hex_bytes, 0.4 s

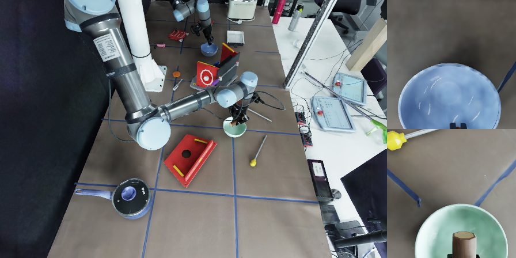R 246 924 693, -1 100 -1, 60 0 -80, 26. L 135 935 1455, 24 97 10, -42 0 91, 8. Camera 1024, 1 82 57, 100 -1 0

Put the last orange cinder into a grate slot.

800800800800800800FFF80780480A800800800FFF
